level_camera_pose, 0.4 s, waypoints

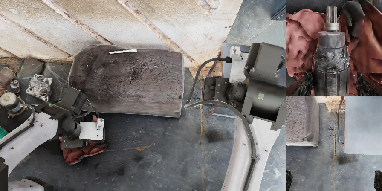R 211 644 312, 2 88 48, 100 2 -8, 94. L -205 923 277, 12 99 6, 4 6 -100, 51. Camera 963, 0 91 42, 100 0 0
R553661328502588548600502492094 L449731319512599506504506400051

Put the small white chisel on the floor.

R530664336500588548598492515084 L443707317510599511518509402052
